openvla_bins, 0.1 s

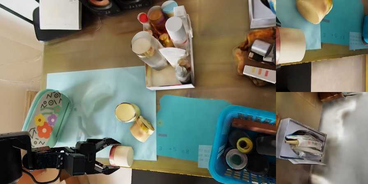R 327 -120 459, 1 -73 68, 91 -27 -31, 107. L -65 192 718, 89 9 45, -5 99 -10, 61. Camera 691, -35 -11 -93

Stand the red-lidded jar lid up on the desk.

128 128 128 128 128 128 255 125 126 119 130 126 132 50
